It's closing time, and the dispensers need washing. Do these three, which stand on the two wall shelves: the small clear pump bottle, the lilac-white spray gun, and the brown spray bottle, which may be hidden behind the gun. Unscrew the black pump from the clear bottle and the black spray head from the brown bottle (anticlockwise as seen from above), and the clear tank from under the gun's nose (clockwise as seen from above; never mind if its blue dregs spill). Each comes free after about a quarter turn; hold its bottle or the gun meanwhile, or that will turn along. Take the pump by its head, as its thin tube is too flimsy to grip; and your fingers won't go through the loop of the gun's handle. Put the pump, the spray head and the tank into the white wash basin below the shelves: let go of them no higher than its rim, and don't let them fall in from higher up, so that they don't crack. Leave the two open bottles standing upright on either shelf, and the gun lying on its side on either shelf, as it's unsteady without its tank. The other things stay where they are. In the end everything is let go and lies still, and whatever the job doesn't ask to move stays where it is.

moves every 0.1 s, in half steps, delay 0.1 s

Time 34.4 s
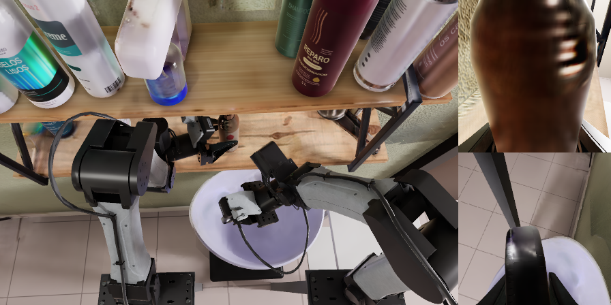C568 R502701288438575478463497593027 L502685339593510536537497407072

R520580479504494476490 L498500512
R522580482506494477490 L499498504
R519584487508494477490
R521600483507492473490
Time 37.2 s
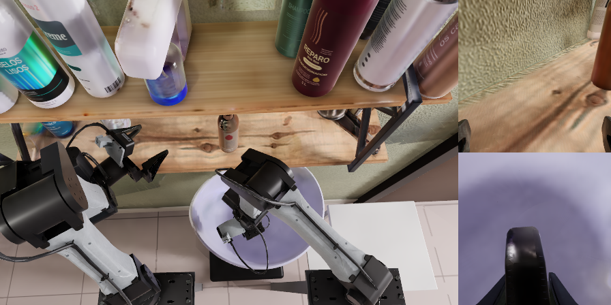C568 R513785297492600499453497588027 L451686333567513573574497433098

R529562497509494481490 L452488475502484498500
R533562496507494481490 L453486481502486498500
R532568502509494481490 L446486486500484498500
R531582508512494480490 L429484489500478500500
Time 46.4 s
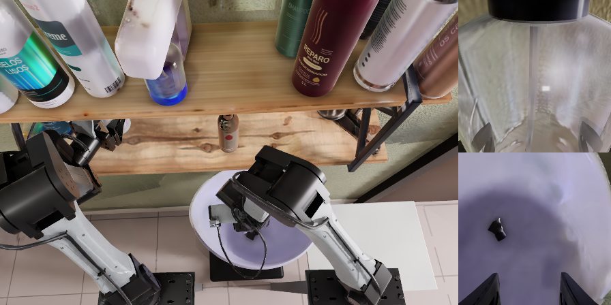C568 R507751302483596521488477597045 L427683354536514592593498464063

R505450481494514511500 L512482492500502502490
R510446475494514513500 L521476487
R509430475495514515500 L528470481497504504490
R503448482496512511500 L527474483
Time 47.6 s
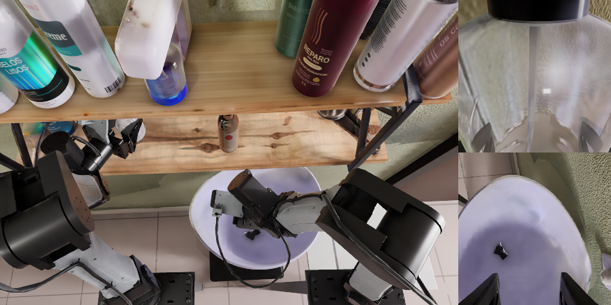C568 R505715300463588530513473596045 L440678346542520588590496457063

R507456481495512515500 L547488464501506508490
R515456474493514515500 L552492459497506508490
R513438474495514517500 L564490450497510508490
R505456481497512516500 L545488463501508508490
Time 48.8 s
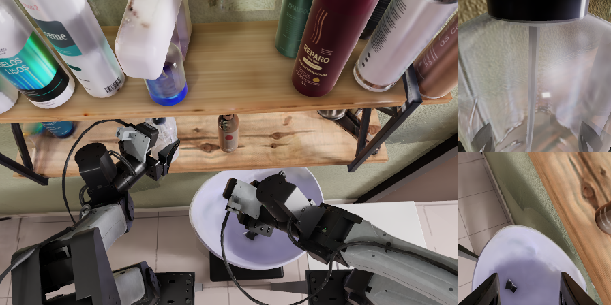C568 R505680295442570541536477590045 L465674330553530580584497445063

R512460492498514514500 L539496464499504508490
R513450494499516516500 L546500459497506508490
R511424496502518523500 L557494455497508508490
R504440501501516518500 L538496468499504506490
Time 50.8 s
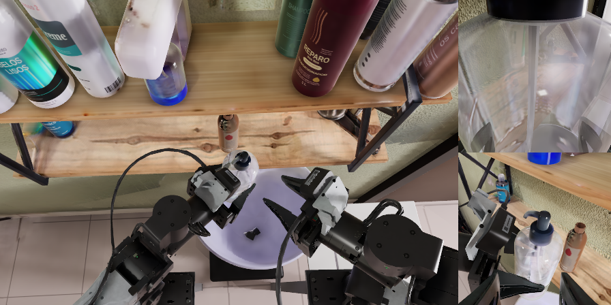C568 R517629285427530561564499577045 L507657301569523569570501429063

R500494510498508500500 L504498487505488493490
R498496510498506500500 L500502490505488495490
R498498510498506500500 L497504491503490496490
R498496510 L495506495502490498490
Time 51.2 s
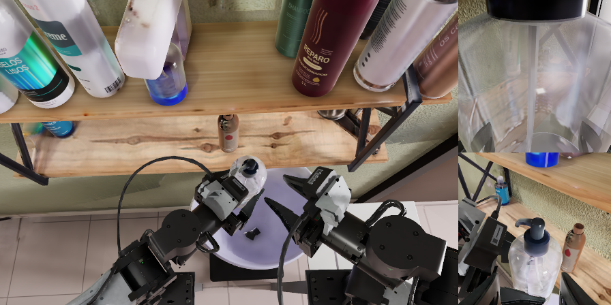C568 R518628285427529562564500576045 L510654298569518571572501430063

R496498509 L495506495502492498490
R497502508 L497504493503494496490
R499504506 L499506492503494496490
L500508490
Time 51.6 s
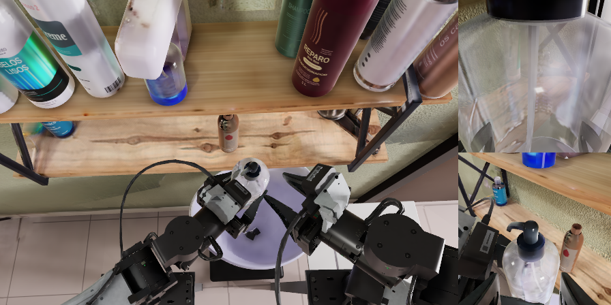C568 R517628286428530563566500575045 L511653296568515572573501431063

L495514495
L492516499
L490516500
L492516501
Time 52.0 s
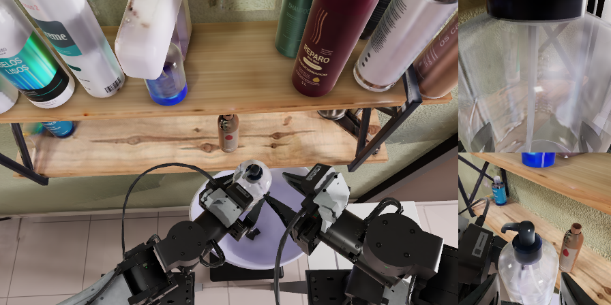C568 R517628286428530563566500575045 L512652296567513573573501432063

L492516499
L494516499
L494512499
L496506499
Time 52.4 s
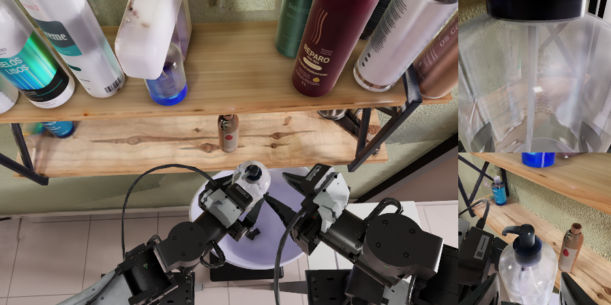C568 R517628286428530563566500575045 L511654296566515573574501433063

hold
hold
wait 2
R491504504504496503500 L500500498500504498490
R484510509505492505500 L500500498500508498490
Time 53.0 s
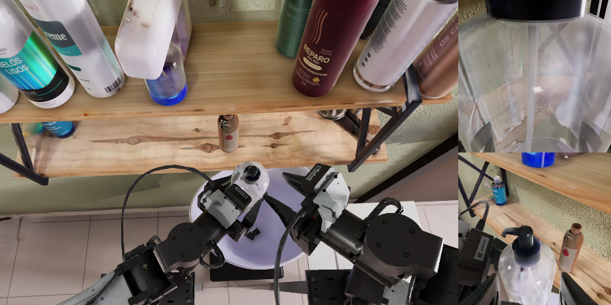C568 R517627287428529563566500575045 L511654296566515574574501433063

R474528518507486505500 L502500498500512500490
R466554518504480499500 L502498498500514500490
R468558509503478494500 L505500497500514500490
R465552502499480492500 L505502497502512502490
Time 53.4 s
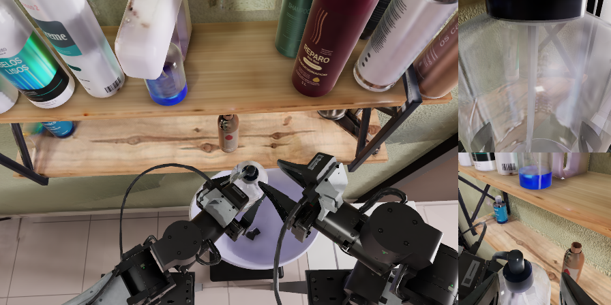C568 R515626291425519563565503576045 L511653296569513571572499431063

R469544501499486492500 L505506497501510504490
R475542506499490492500 L502504498501508504490
R481544507498494489500 L502502498501506504490
R487540506497496491500
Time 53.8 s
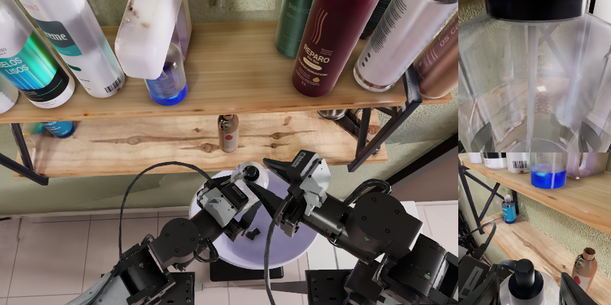C568 R510628292421519559560502580045 L511654295571513569569499428063

R487536506499496492500
R487534506499496494500
R486538508499498492500
R493540507497498491500
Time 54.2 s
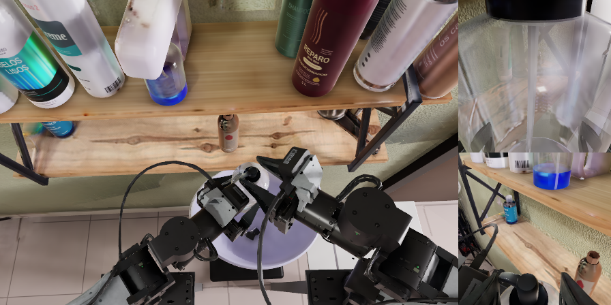C568 R507628294420518558559502581045 L511654295572514568568500427063

R497536504497498491500
R502532500499498492500 L500496502
R502530500499500492500 L500496502
R502530500499500494500 L500496502
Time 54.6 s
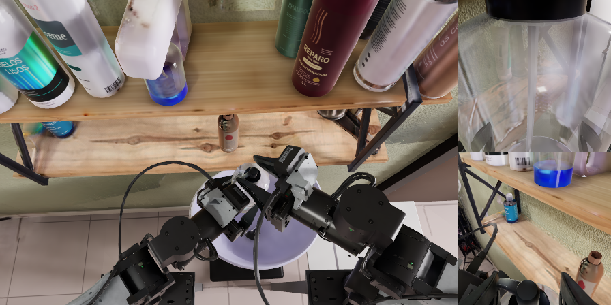C568 R506629294420519557559502581045 L511655295572515567568501427063

R502530500499500494500 L500496502
R502524500 L500496502
R502512500 L500496500
R502504500
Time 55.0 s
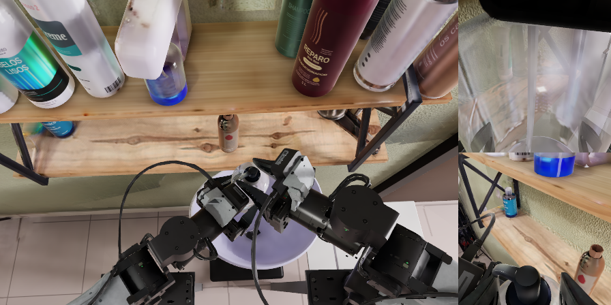C568 R506633294421522557559501581045 L511655295572515568568501427063

hold
L500496500
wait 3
R500498500500500500495
R500494500500500500495
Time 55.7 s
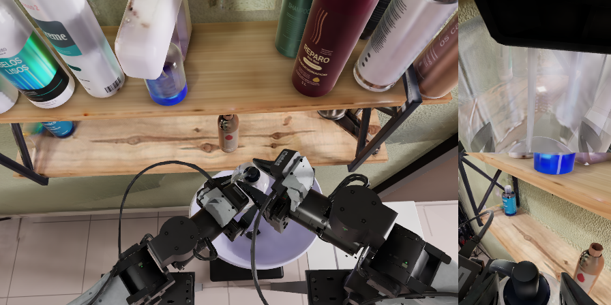C568 R507633294421522557559500581044 L511654295572515568568501427063

R500494500500500500460
R500494500500500500460
R500494500500500500472
R500492500500500500472
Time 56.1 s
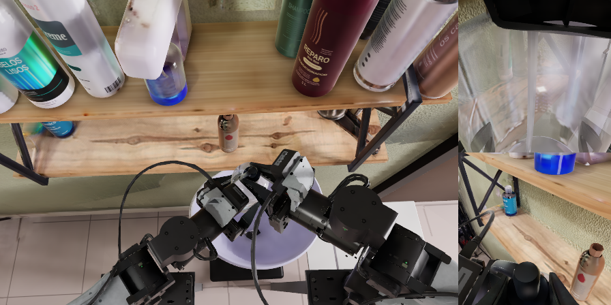C568 R506633294421522557558500581028 L511654295572515568568501427063

R500492500500500500472
R500492498500494500490 L500496498500504498490
R498490498502490500490 L500496498500508498490
R495490493502476500490 L499496494500520498490
R492490488502464502490 L498500489500528500490
R489488484502454502490 L499500486500538500490
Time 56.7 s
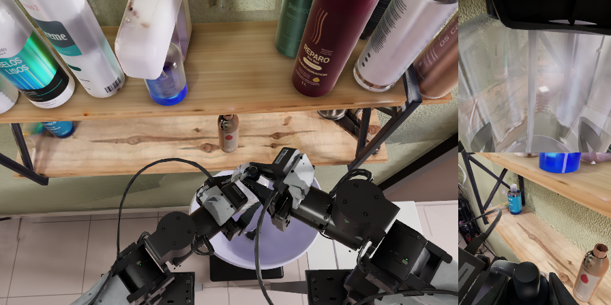C568 R506634294417523551553502585028 L511655295576516563564500423063

R487490479504450501490 L499496482502542498490
R488488477506446501490 L502494478502546498490
R490490476506444501490 L502490476504546499490
R490490476506444501490 L502490476505546497490
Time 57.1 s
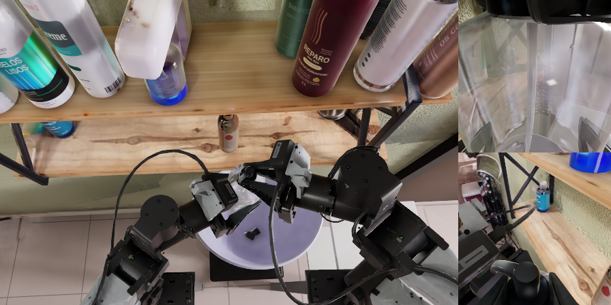C568 R505634293408524530532504595028 L510655293587516547548498412063

R490488474506444503490 L501488474505548497490
R493488472508444503490 L501490472505550497490
R492488474507444505490 L501488472505552497490
R493486472507442505490 L499488469507552497490
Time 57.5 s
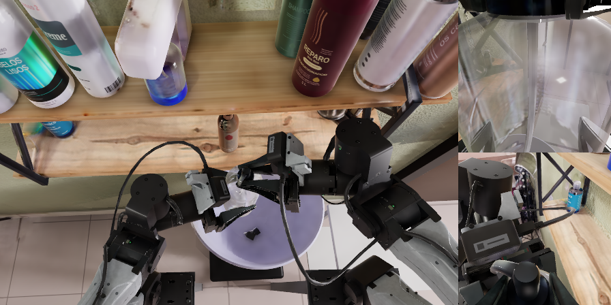C568 R503634292403525506507505600028 L509655292595516528529497404063

R493486472507442507490 L497488469509552496490
R493482472510446510490 L499490471511546494490
R492478476514454515490 L498492477516540493490
R493474481516466515490 L499498486515526495490
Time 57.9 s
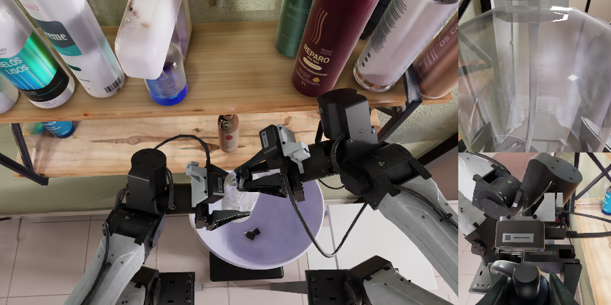C568 R503634290405527481483510598028 L508656289599516505506491401063

R495466485515476517490 L499500492517516495490
R496464489514484515490 L501506492513510496490
R495466493510490512490 L501512492505508497490
R495472495506492509490 L499514492503506496490
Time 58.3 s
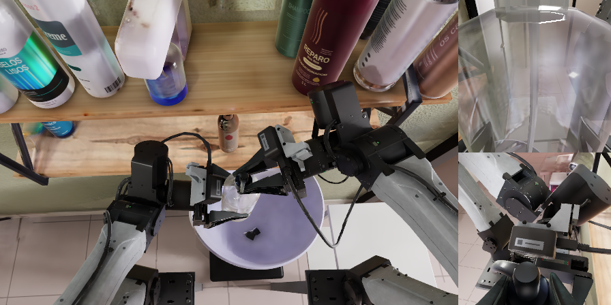C568 R503631289407525473473505596028 L508656289599515499499498400063

R497480495501494506490 L500512490500506498490
R497484495499494506490 L500512488496504497490
R495486495499494506490 L500514488496504499490
R495486495499494506490 L500516488492504499490
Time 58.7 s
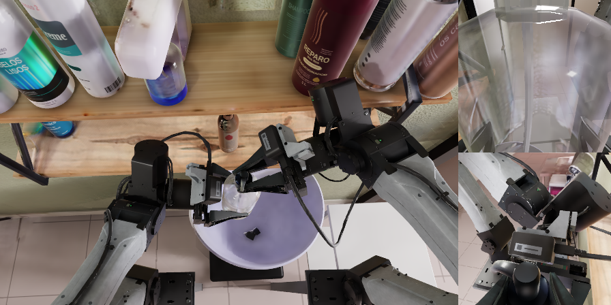C568 R503630289407525473473502596028 L508656289599514499499502400063

R497486495499494506490 L499518486490504498490
R497490493499496506490 L498516487492504499490
R497494495 L499512492494502499490
R499498496 L501506496
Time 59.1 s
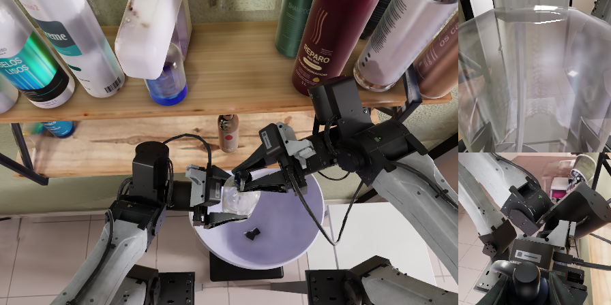C568 R502629289407523472471501596028 L508657288599514497497500400063

R501500496 L500504498
hold
hold
R500504498
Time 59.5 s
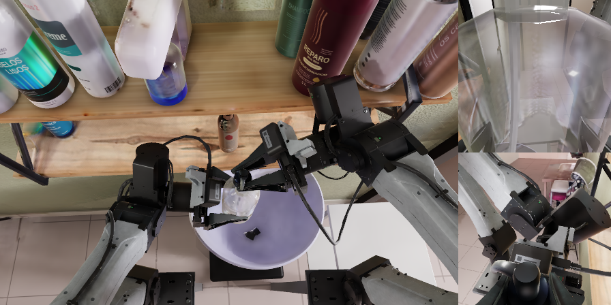C568 R502628289407522471471501596028 L508658288599513497497499400063

hold
R502504498
R503504496
R503504496
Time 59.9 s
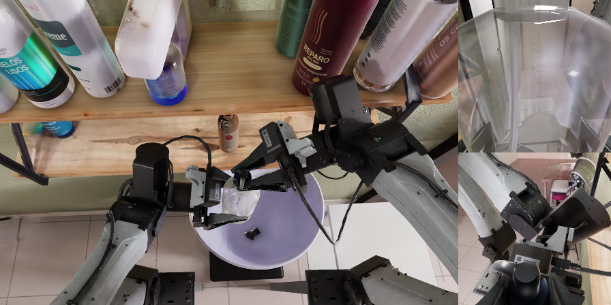C568 R502628289407521471471502596028 L508658288599513497497499400063

R500502498
hold
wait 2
R500490500 L500512500
R500478500 L500522500
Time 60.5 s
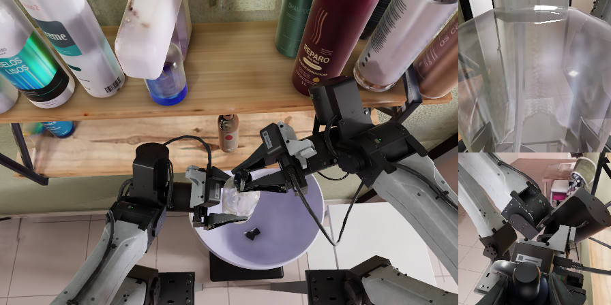C568 R502628288407521471471502596028 L508658288599513497497499400063

R500454500 L500544498
R499430504 L500556498
R497418508506500503490 L498566498
R497420508 L498568498
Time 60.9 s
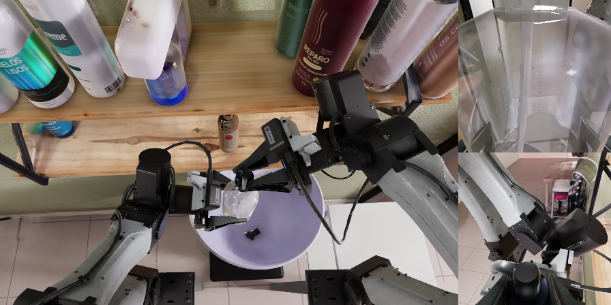C568 R503622287407522471471504596028 L508665288599513497497501400063

R496436509 L498556498
R494450511 L499544496
R494472511 L492524513500494502490
R494484511 L483512529500490502490
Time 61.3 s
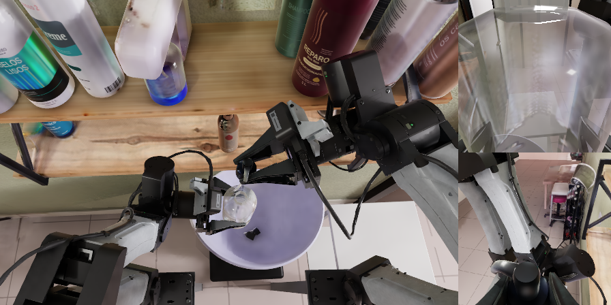C568 R503613287407521471471502596028 L508674288599513497497498400063

R494492509 L468504553502480500490
R494492509 L460498574506474499490
R496492509 L459490582510474500490
R495502507503500496490 L456488586506474499490
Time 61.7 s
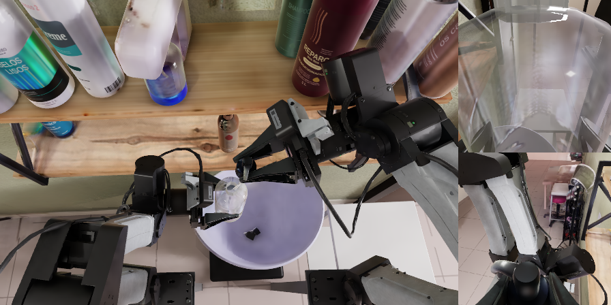C568 R503612287407521471471502596028 L503677294599514508509496400063

R493516503 L454490587506472499490
R494528499505498495490 L451492591504470501490
R494528497505498493490 L463494569500478500490
R494554491506496489490 L461492572500476502490
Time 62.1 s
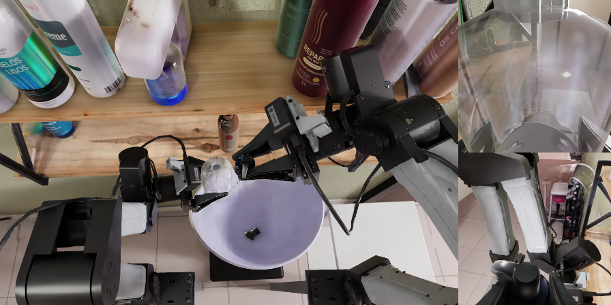C568 R502612288407522471471502596028 L496677306597513522522498403063

R492578486509496485490 L455494579502472502490
R491596482511494482490 L447492594502466502490
R494572487513496486490 L458496574500474502490
R497570485517494485490 L459498572496472499490
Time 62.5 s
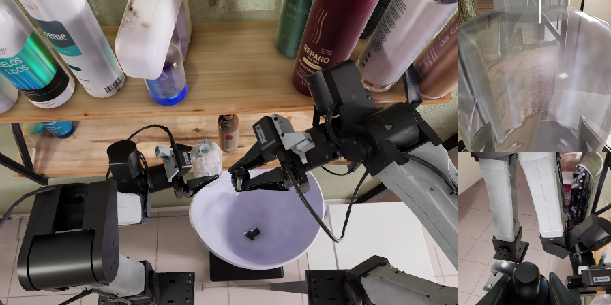C568 R501622286409528469469504595028 L490676315593513534534500406063

R495578483519494485490 L454498577500470500490
R496594479522492482490 L443500589496464501490
R499576484517494485490 L452500573494470501490
R501574484519494485490 L455502571500470502490
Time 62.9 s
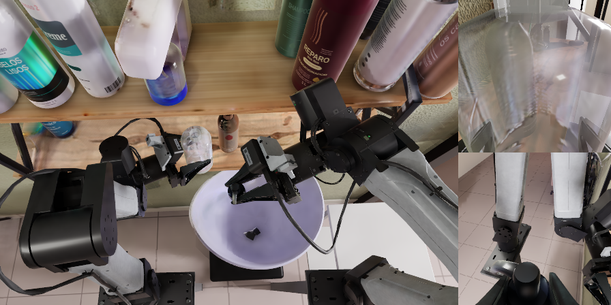C568 R500634284413537468466502594028 L484677324588513545546498411063

R500582486521492485490 L453506571502470502490
R501596482520492481490 L447512578498468502490
R502576486517494485490 L454506565498472502490
R502578488515494482490 L464506553500478502490
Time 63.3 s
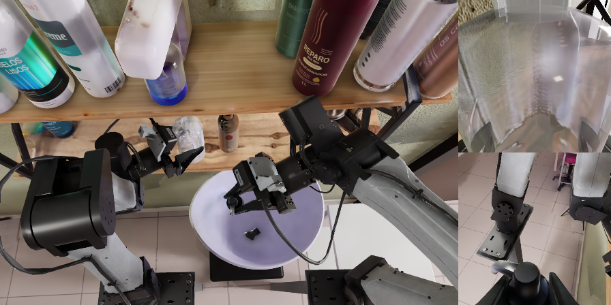C568 R500646282417545467463498593028 L479679332582514555556498417063

R501586492517492483490 L470508543502482502490
R500602490516490478490 L470512541502484502490
R501586492514492480490 L473508536504486503490
R503590496512492480490 L478504531504488503490
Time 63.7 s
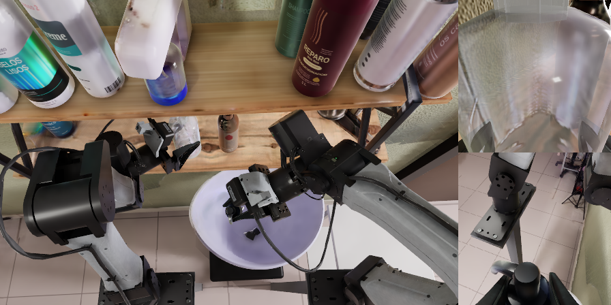C568 R499657281422553468459495591028 L476682336579514559560497420063

R502592500514490480490 L483502525504490503490
R504608499514490476490 L483502525504490503490
R505588497512490480490 L484500523504492503490
R506586499512490480490 L486498522504492503490
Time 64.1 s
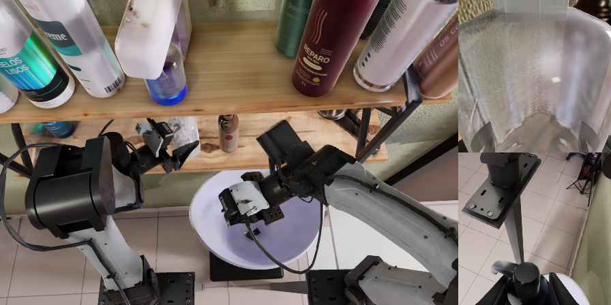C568 R499669281428562468455494589028 L476683336578514561562497421063

R504592503514490480490 L486498522504492503490
R506608503514488478490 L486498522504492503490
R509588497510490479490 L486498522502492502490
R508586499512490480490 L487498518502494502490
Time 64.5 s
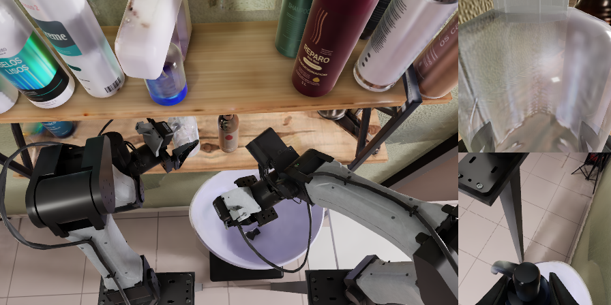C568 R498681283435569469452494587028 L475683337578514561562498422063

R506590501514490480490 L490498512
R508606499512488476490 L495500505
R513588494510490477490
R513586496512490480490 L500500500500500500537
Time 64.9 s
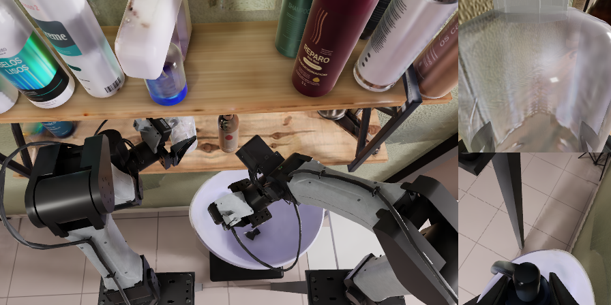C568 R497693284442575470448494585028 L474682339576514563564499423063

R510588500514490480490 L500500500500500500537
R511604498512490476490 L500500500500500500528
R515586495510490477490
R517584495512490478490 L497500495
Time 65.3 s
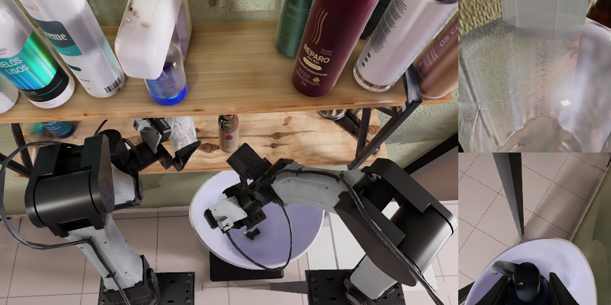C568 R497705285449581472445494583028 L474682339576514563564499423098

R512588500516490480490 L492498490
R512600500516490478490 L488498488
R515580497512492480490 L493496484
R516580499512492480490 L487490471
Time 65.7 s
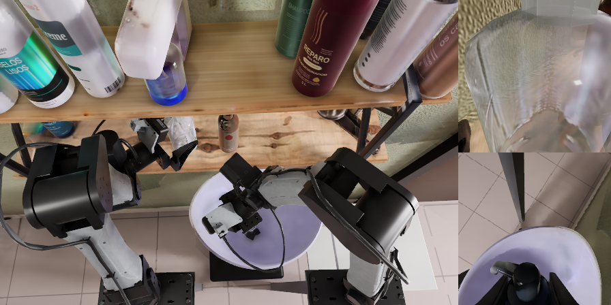C568 R497718286457587475442494581028 L472683340574515565566497425098

R509582506516492480490 L477486459504506501500
R507596505518490479490 L470480450506506501500
R507572505515492482490 L484480454508508501500
R506572511517492483490 L494472452508508503493
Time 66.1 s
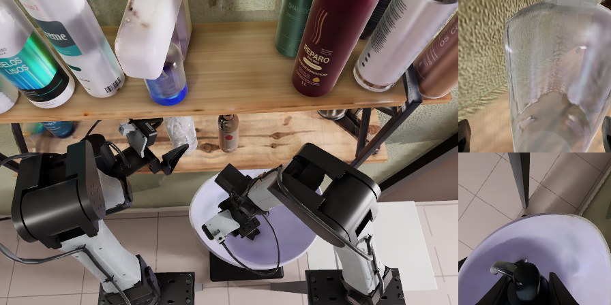C568 R498731286465591478439496579028 L466683336573516566568495427098

R503576517519492485490 L499468447506506503493
R505592515520492481490 L496458444507502505500
R513574506515492482490 L500466455509502506500
R512572510515492482490 L510464457507500505500
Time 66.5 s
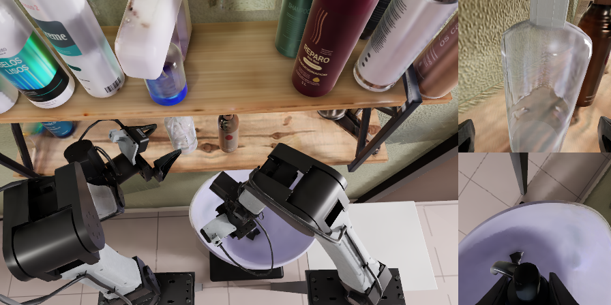C568 R498743288472595483437495578028 L463678331572517567569494428092

R509576520517492485490 L516462454503498505500
R508590522519492483490 L517454452501494506500
R516572513515492484490 L510464465503494507500
R518570515515490484490 L510470469503492507500
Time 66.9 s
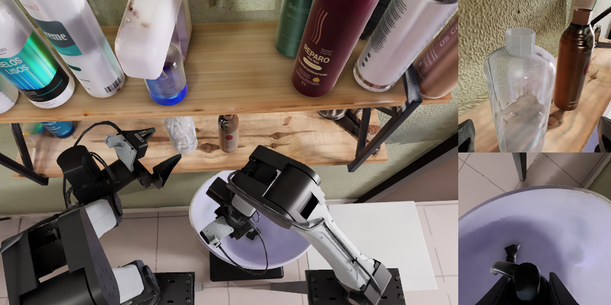C568 R499754290478597489436495576028 L464671325571518568570495429092

R512574523517490487490 L510474467499490504500
R513588527517490485490 L513466462499488504500
R522570516513492484490 L511474472499490504500
R523570518515492484490 L513476474498488502500
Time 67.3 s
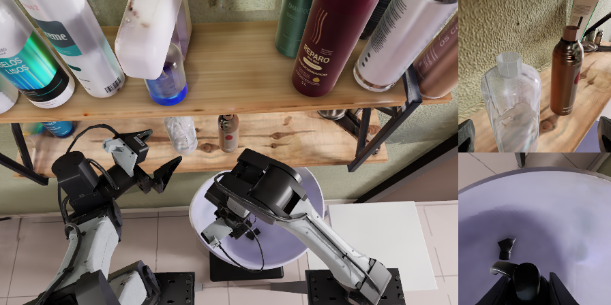C568 R499766293484598493434494575028 L465664320566519572574498433092

R517572527517492487490 L513474472492488501500
R519586530519492485490 L516462466494486501500
R525568521515492486490 L514466478500490502500
R529568521515492486490 L511450484503488505500
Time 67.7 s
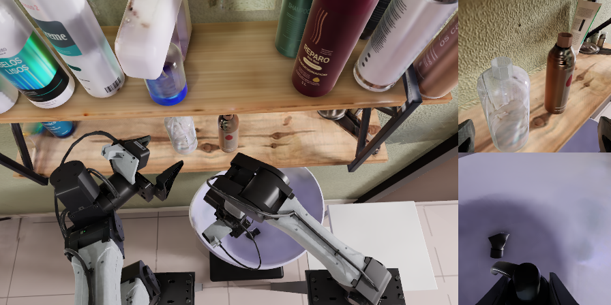C568 R500777297489599499432493573028 L466659315561523576579496439092

R525574529515492486490 L514442480500486502500
R527586533517492485490 L514430476499484504500
R530568524513494486490 L509436485505486505500
R536568525513494486490 L505434485504484503500
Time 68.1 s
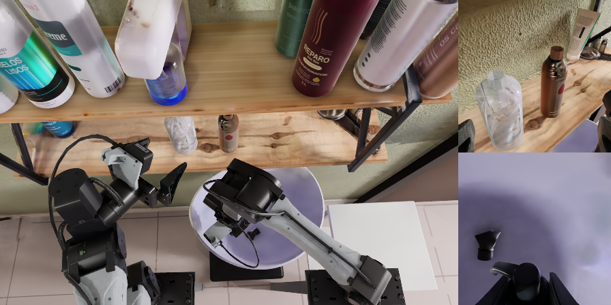C568 R501789300493600504430492571028 L469651311555525580583497444092

R535572533515496486490 L505436481498482502500
R536584537517496485490 L506416477502480502500
R540566525513496484490 L503428484506484503500
R542566524513494484490 L498430489504482503500
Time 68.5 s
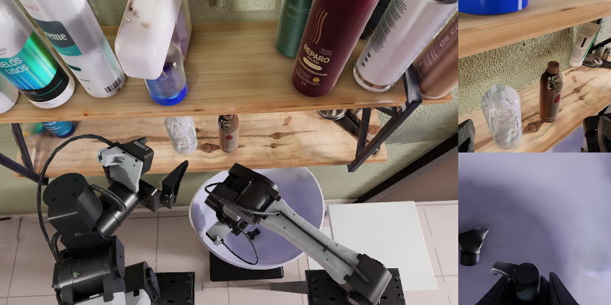C568 R502800304495599509429490570028 L470641307548527583587497450092

R539570529513494486490 L497428491500482502500
R543582534515494486490 L497410491502480502500
R549566521511496486490 L494430497502482502500
R550558515509496483490 L489436504498480502500
